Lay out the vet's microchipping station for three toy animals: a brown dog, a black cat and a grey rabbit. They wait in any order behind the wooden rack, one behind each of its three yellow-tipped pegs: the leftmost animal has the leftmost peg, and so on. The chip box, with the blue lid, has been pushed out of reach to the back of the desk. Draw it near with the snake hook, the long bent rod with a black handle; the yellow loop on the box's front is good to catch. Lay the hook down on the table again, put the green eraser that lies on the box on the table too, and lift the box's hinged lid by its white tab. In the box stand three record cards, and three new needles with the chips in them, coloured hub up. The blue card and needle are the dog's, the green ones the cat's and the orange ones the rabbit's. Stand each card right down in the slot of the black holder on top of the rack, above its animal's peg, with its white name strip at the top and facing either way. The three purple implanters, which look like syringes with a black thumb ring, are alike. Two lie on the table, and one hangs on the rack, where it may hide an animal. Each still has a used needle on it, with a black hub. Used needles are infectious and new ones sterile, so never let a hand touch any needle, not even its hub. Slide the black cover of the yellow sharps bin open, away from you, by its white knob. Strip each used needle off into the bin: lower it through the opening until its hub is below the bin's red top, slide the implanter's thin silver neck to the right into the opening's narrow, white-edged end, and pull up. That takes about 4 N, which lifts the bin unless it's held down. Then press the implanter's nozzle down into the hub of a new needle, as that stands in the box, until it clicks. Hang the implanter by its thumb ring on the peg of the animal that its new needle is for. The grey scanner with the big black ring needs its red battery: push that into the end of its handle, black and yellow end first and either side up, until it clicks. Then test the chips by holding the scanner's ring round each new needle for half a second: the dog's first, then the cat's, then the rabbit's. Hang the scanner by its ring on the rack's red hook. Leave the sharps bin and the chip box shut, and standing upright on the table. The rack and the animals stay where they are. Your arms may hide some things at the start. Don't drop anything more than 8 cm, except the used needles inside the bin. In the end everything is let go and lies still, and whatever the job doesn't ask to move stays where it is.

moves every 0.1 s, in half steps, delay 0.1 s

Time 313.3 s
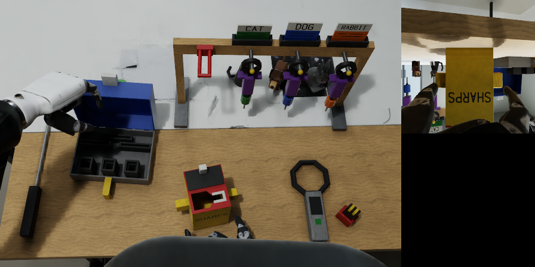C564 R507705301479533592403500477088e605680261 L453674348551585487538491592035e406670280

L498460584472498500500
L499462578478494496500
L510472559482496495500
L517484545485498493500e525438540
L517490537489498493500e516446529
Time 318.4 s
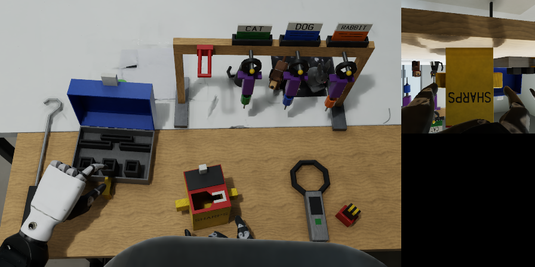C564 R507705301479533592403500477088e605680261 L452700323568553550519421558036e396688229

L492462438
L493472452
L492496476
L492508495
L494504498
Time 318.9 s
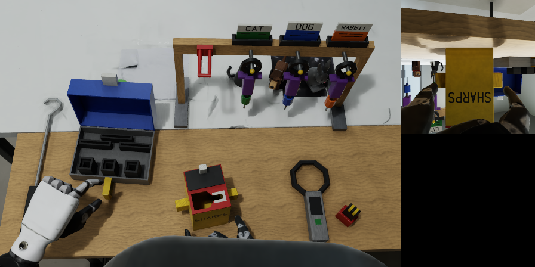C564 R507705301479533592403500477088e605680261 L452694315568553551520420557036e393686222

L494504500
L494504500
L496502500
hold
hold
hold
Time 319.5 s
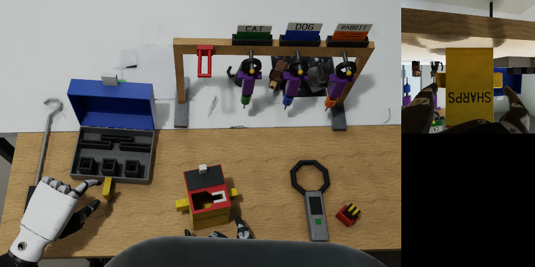C564 R507705301479533592403500477088e605680261 L451695315567554551520421558036e392684225

hold
L506478534486502505500
L513456569472504508500
L518424591475508512500
L521410597479508513500
L519412597481508515496
L519414597479508515500
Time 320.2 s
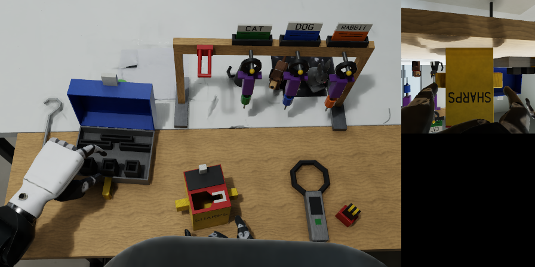C564 R507705301479533592403500477088e605680261 L454687330563572528528445579036e390678245

L514420593481506515500e521450633
L514420589483504513500e531452624
L517436565490504507500
L519442565487504509500
L515450569477504512500
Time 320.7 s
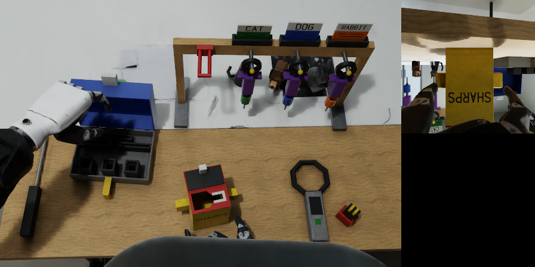C564 R507705301479533592403500477088e605680261 L455678346555583509535467588036e394667269

L514454555488502507500
L512444559490500507493
L510460561477502512493
L507466572471498512495e562436588
L509458574475496510500e568432586
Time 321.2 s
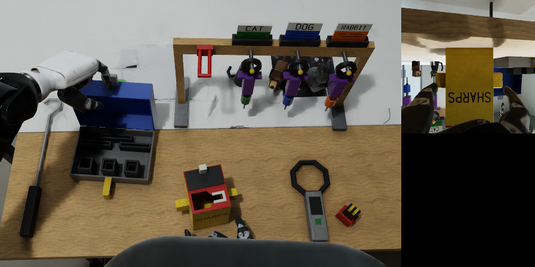C564 R507705301479533592403500477088e605680261 L454673359547588489535492593030e402656286

L509482566474494506500
L504498556474494504500
L506500536482496501500
L513500517
L514508505e502490504
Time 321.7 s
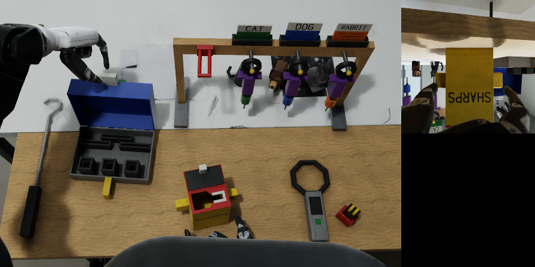C564 R507705301479533592403500477088e605680261 L453673369545586476530511595030e413646298

L510520499e494498498
L502522500
L500516502
L502516500
L502520498
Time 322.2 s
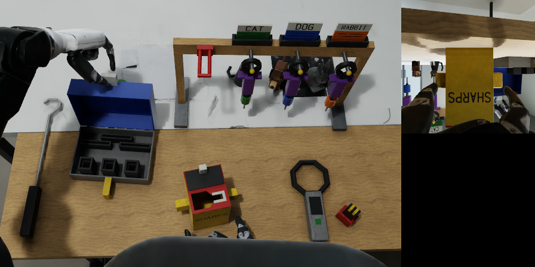C564 R507705301479533592403500477088e605680261 L455677369545586475531511594030e413647298

L504520498
L506520498
L504516500
L502510502
L502504502
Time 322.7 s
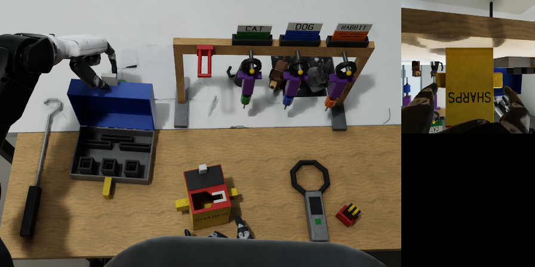C564 R507705301479533592403500477088e605680261 L455680369545586475532511594030e413648297

Le496492500
hold
hold
L498496502
hold
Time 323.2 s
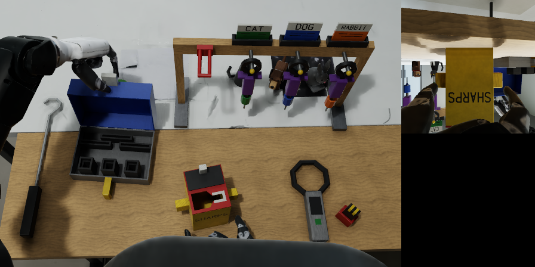C564 R507705301479533592403500477088e605680261 L455681368544586475532511594030e413648297

hold
hold
hold
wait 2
L495498490506500500500
L491494481510500497500
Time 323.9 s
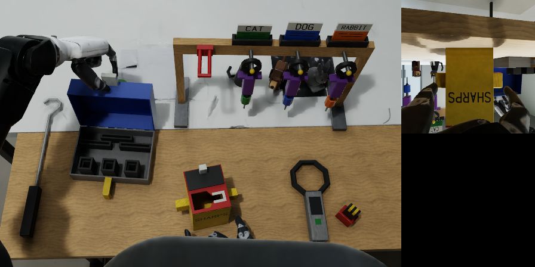C564 R507705301479533592403500477088e605680261 L456680369544587477532509594030e411648296

L486496469514502497495
L483504463514500497495
L485508457516498497500
L485512453518498497500
L484516445522500496500
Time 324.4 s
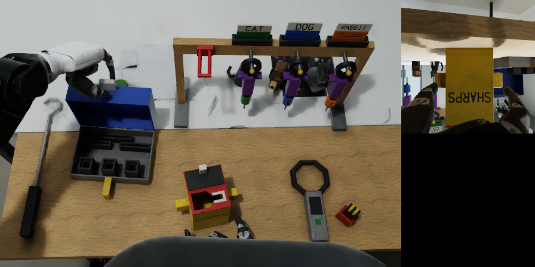C564 R507705301479533592403500477088e605680261 L455677361548587490532492594025e402653287

L484520439524500496500
L483528433524498496500
L483536431524498496500e464566412
L483542435522498496500e474570414
L490548441516498495500
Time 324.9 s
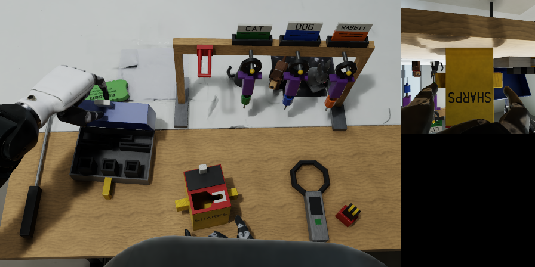C564 R507705301479533592403500477088e605680261 L453677350552584514531466589025e393663272

L494546448512500495500
L492532468
L492526476504498498500e505538464
L495518480508498499500e509542463
L502522476508500497500
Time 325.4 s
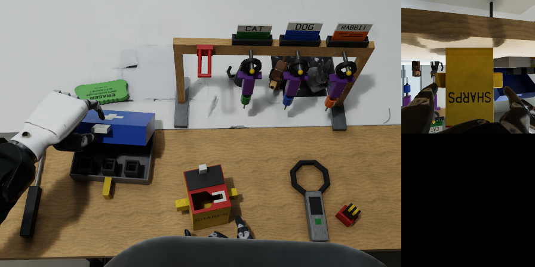C564 R507705301479533592403500477088e605680261 L452681343554581523528457586025e391672261

L506528476504502496500
L503520480506502496500
L499516482506500498500
L499516482506500500500e516536469
L499514486e518534477
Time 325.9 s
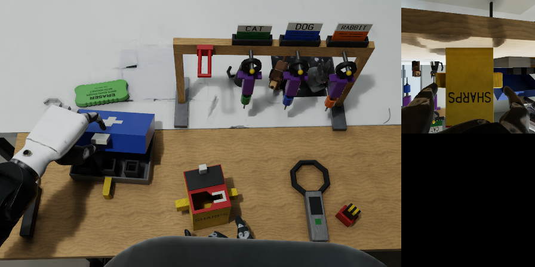C564 R507705301479533592403500477088e605680261 L452684339555579528529451582025e392677255

L503514490
L504512494
L500504498
hold
hold
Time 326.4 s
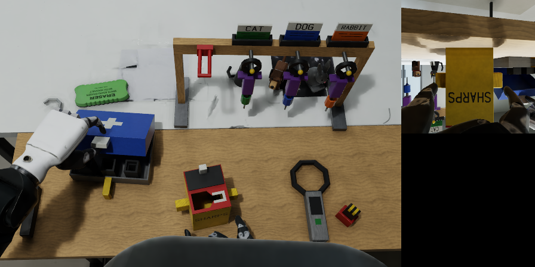C564 R507705301479533592403500477088e605680261 L452686338556578527528451582024e394681251

L499520482514498497505
L498538466526496492505
L499564452525498490500
L497578450523498490500
L495576458519496491500
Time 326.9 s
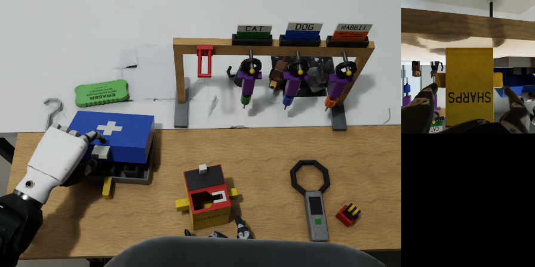C564 R507705301479533592403500477088e605680261 L452691333559567545526432568024e397687241

L498572466515496491500
L498560476511496491500
L501550484510498493500
L498528474506498496500
L498516466
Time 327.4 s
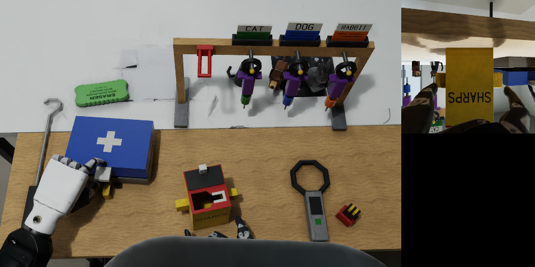C564 R507705301479533592403500477088e605680261 L452701328561557555520422559025e402693230

L495510462
L496510474
L494510478
L497506480
L496508478
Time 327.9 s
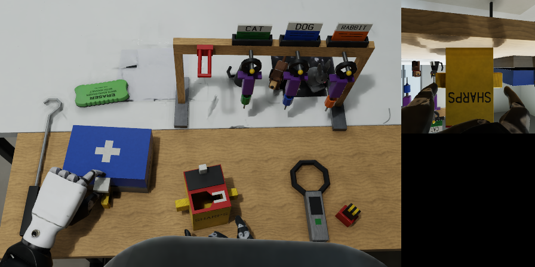C564 R507705301479533592403500477088e605680261 L451702322562556555519422559025e402693225

L496508478
L497504480
L499500482
L497500486
L496500494
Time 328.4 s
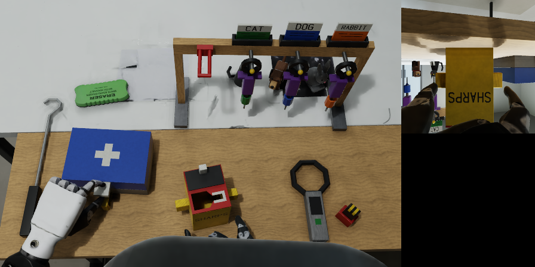C564 R507705301479533592403500477088e605680261 L452703318562558553520423560025e401693221

L496500498
L496498500
L496498502
L496498502
hold
hold
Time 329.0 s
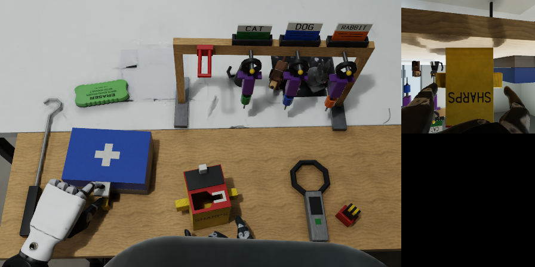C564 R507705301479533592403500477088e605679261 L451703318561558554520423560025e400692219

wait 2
R505472492499500508500 L499494486500500502507
R513444483497502518500 L500488472500500500507
R517434481500502522500 L500488464498500500505
R514420493500504522485 L499476456496500500505
R508404501499504520485 L499456452
R502406526503502516475 L500468464
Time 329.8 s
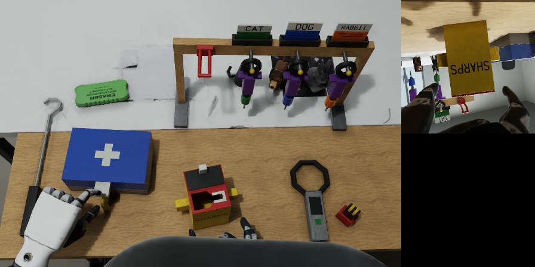C564 R509689298475531592404484479077e609676260 L451696310561557555520422560027e399690215

R497422544505500510484 L499492482
R499444546504502504494 L498506494
R492468555504500494486 L500504498
R484490561503500488485
R482496563505500486494e475480544
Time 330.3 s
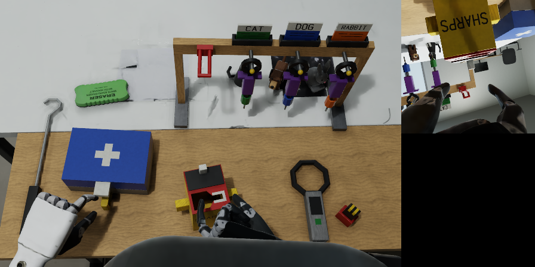C564 R508679309476531592403484480044e608670268 L451695308561558554520422560027e397688212

R484492535503498492500
R486502523501500492495
R485514517499500490494
R483516519499500488500
R487514515499498490500
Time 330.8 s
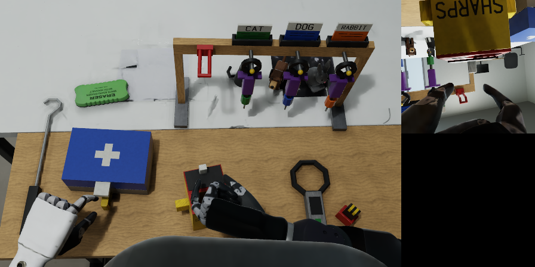C564 R505680316478532592402493480039e604667274 L451695308561558554520423560027e397688212

R489510513501498492500
R491510511500500494500
R489508509500500494500
R489510509500498494500
R491510511499500492500
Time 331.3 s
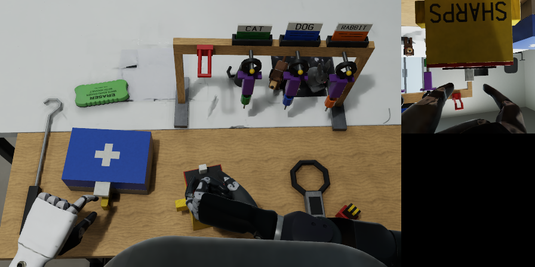C564 R503682318480533592402498479039e601667277 L451695308561558554520423560027e397688212

R494506506
R496500500
hold
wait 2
R497504510
R495504516
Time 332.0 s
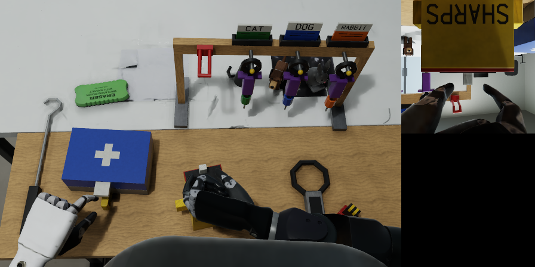C564 R502683320481534592402500480039e600666279 L451695308561558554520423560028e397688212

R495504518502498502500
R495502514
R499500510
R497500510
R495500512e495490510
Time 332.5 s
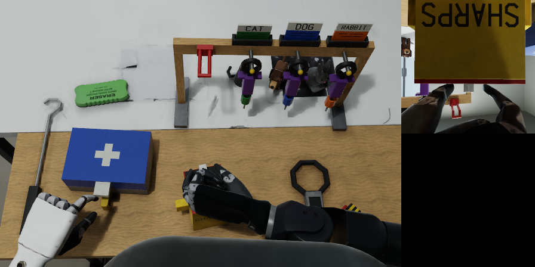C564 R502685322480534592402500479039e599666280 L451695308561558554520423560028e397688212

R495500514e493490511
R497498508500500500465
R496498504500500500465
R496498500500500500492
R496496500500500502492
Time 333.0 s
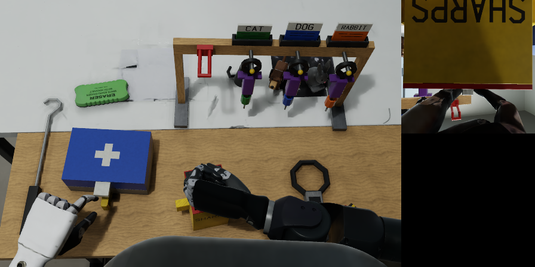C564 R501685325481533592402500479014e598665280 L451695308561558554520423560028e397688212

R498496500500500502492
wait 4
R500504500
R500510500
R507508479
R511506463
R511508459
R512508465
R510508471
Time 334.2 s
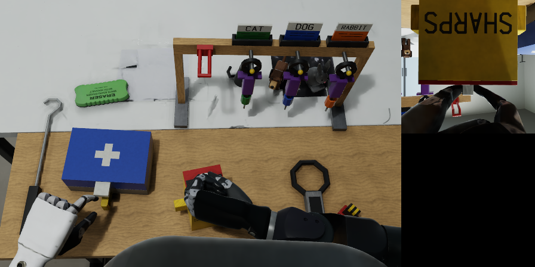C564 R502685319480533592402499479014e600666278 L451695308561558554520423560028e397688212

R508506473
R506506478
R507506479
R507508479
R505508486
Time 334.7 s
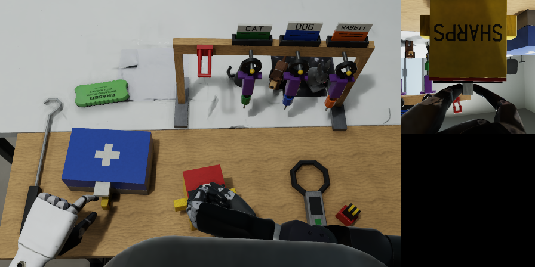C564 R503685314480533592402499479014e601667277 L451695308561558554520423560028e397688212

R503504492500500498514
R504500498500500498509
R504498498500500498522
R504498500500500498518
R504500502500500498511
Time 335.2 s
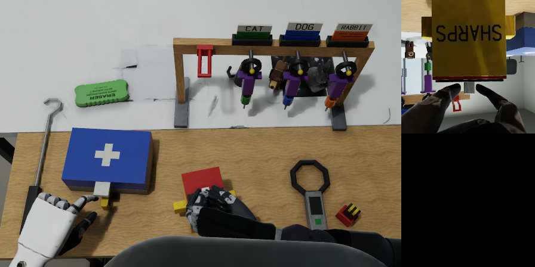C564 R503685313480533592402499479028e601668276 L451695308561558554520423560028e397688212

R504500504
R504502502
R504502502
hold
hold
